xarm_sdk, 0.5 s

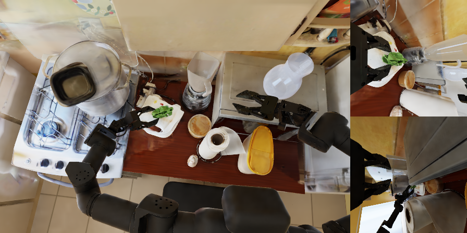R 494 -15 373, 33 82 -46, -93 37 0, 37. L 474 341 108, 52 -71 -47, -84 -53 -13, 47. Camera 123 197 1244, 29 4 -96, 12 -99 0
right.set_servo_cartesian([494.3, -14.8, 372.7, -179.6, 62.8, -111.6])
right.set_gripper_position(336)
left.set_servo_cartesian([474.5, 340.6, 108.5, -164.2, -60.6, -71.6])
left.set_gripper_position(423)

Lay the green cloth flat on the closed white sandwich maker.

right.set_servo_cartesian([494.4, -14.7, 372.8, -179.6, 62.8, -111.6])
right.set_gripper_position(324)
left.set_servo_cartesian([474.5, 340.6, 108.5, -164.3, -60.6, -71.5])
left.set_gripper_position(549)
